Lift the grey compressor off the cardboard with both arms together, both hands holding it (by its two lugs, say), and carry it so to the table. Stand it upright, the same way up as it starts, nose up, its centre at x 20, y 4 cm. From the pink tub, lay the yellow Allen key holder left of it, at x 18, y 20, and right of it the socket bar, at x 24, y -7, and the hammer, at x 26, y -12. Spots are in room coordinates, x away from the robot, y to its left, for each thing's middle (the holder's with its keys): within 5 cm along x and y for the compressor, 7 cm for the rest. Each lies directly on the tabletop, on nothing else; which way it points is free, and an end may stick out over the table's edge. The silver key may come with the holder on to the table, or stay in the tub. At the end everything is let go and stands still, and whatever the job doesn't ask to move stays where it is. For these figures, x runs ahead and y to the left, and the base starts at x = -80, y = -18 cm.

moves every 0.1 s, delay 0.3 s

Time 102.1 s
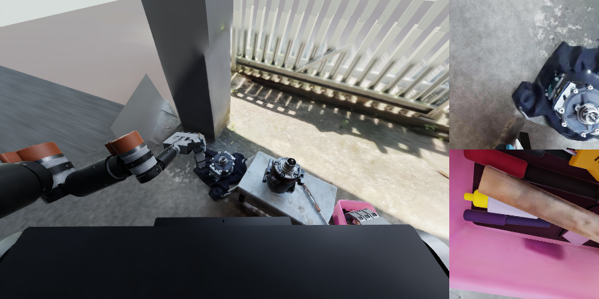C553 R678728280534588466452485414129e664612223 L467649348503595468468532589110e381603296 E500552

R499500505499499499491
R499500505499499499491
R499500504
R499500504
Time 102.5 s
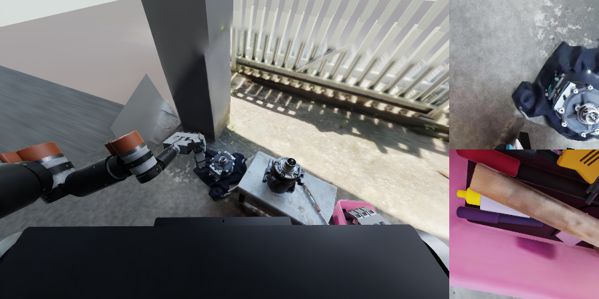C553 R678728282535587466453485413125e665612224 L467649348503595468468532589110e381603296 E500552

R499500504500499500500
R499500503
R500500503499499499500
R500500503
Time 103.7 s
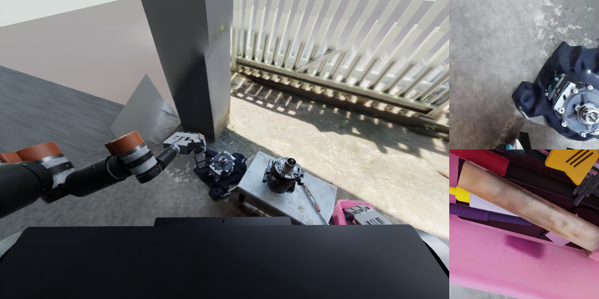C553 R677728286538586465455483412110e665611226 L467649348503595468468532589110e381603296 E500552

R499501502
R499501502
hold
hold
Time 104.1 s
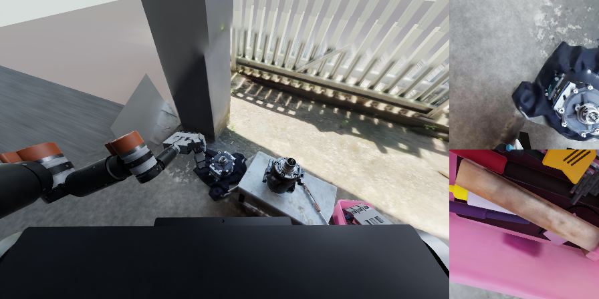C553 R677728287539585465456483412107e666611227 L467649348503595468468532589110e381603296 E500552

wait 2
R500500501
R499501501
R499502502
R498503503
R498503503500500500490
R498503503500500500490
R497503503500500500492
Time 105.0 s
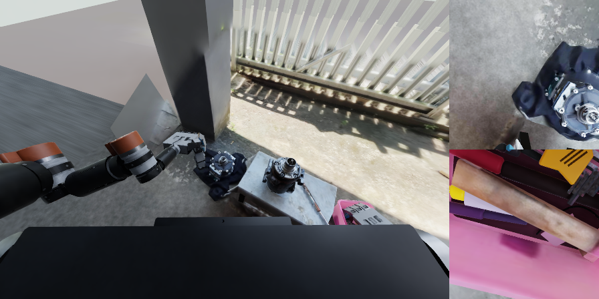C553 R676729288539585465456483412107e665612228 L467649348504595468468532589110e381603296 E500552

R497503503500500500493
R498503503500500500492
R498503503500500500493
R498502498
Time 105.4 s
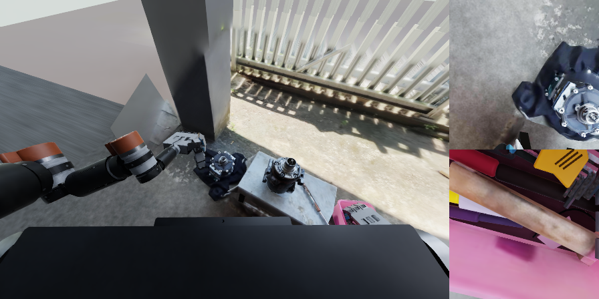C553 R675730289539585465456483412091e664613229 L467649348503595468468532589110e381603296 E500552

R498501494
R498501492
R499500492
R499497495499500500500
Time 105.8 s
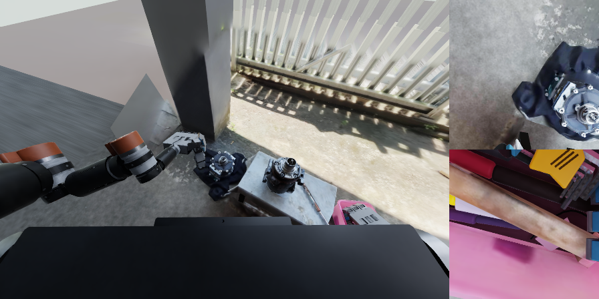C553 R675730289539585465456484412081e664614229 L467649348504595468468532589110e381603296 E500552

R499493498498501500500
R499491499498501501500
R499491500498501501500
R499490501497503501500
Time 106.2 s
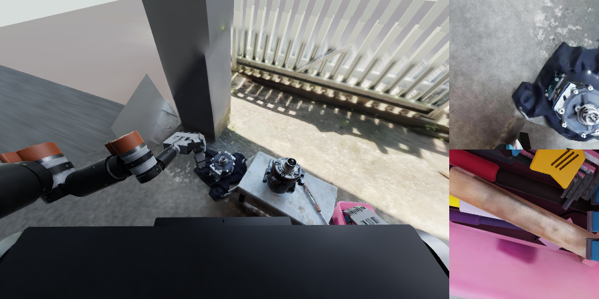C553 R674729286539585464456483412082e665612227 L467649348503595468468532589110e381603296 E500552

R498489500496505502500
R497488500495506504495
R496487501494507505500
R498489501495506503500
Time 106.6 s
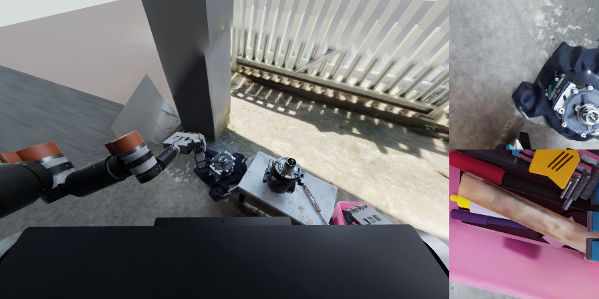C553 R673725286536584458453478415082e669607225 L467649348504595468468532589110e381603296 E500552

R499492500496505502500
R499497500498502502500
hold
hold
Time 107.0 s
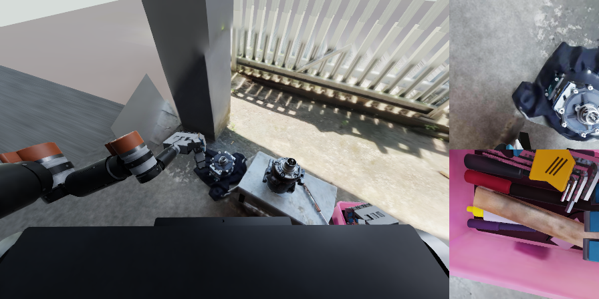C553 R672720286527581449446468422078e672602224 L467649348504595468468532589110e381603296 E500552

hold
hold
hold
hold
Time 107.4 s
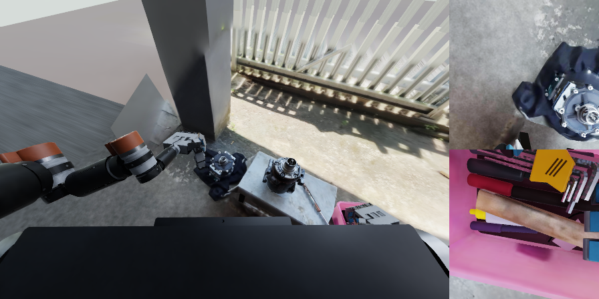C553 R672720286525581448446467422078e673601224 L467649348504595468468532589110e381603296 E500552

R499498500499501501500
R499495500498502502500
R499492499497503503500
R499490499497504504500
R499489499496504503500
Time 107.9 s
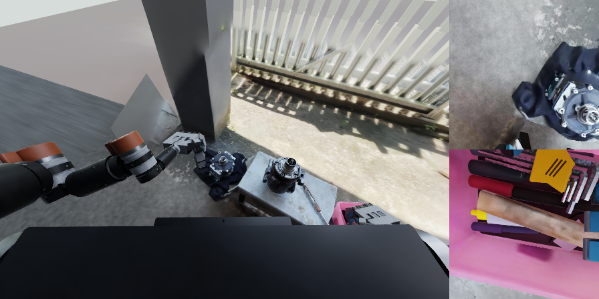C553 R671719286524581446446465424078e673600224 L467649348504595468468532589110e381603296 E500552

R499489498496503503500
R498489498497503503500
R499490498496503502500
R498491498496503502500
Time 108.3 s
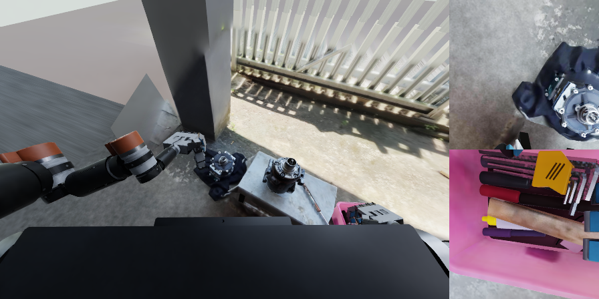C553 R671715286516579441443458429078e676596224 L467649348504595468468532589110e381603296 E500552

R499491497496502502500
R498491496497502502500
R499492496498502501500
R498493495
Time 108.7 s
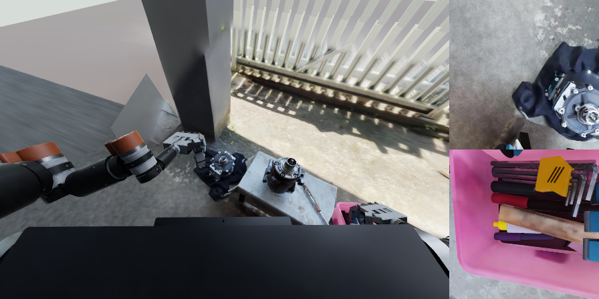C553 R670710284510575435442452434078e678592224 L467649348504595468468532589110e381603296 E500552

R498494494499500501500
R498495495
R500496496499500500500
R499499498
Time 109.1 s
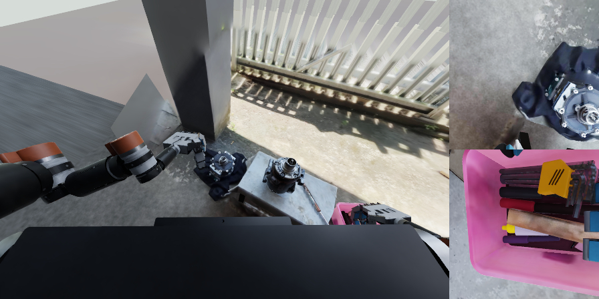C553 R669707283507574433442449437078e679589223 L467649348504595468468532589110e381603296 E500552

hold
hold
hold
hold
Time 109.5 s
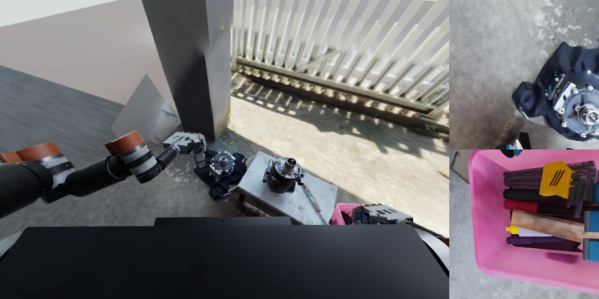C553 R668705281507573432442448438078e679587222 L467649348504595468468532589110e381603296 E500552

R500498498
R500496497
R499493495499499500500
R498490493498498500500
R499489492
R499490492
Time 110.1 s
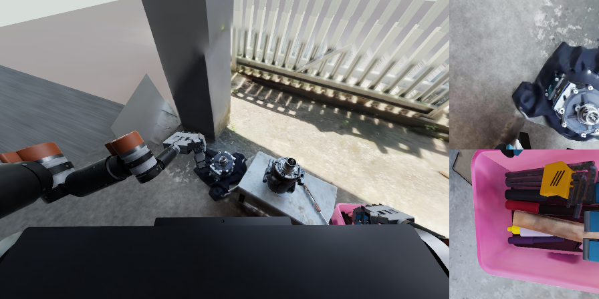C553 R668704281507573432442447438078e680586221 L467649348504595468468532589110e381603296 E500552

R498491491
R498491491
R499495494
R498496494
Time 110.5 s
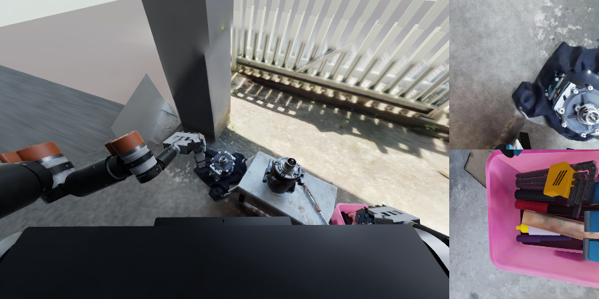C553 R668699277508572431443447438078e680582218 L467649348504595468468532589110e381603296 E500552

R498493492
R498493490501500500500
R498494490
R498496491
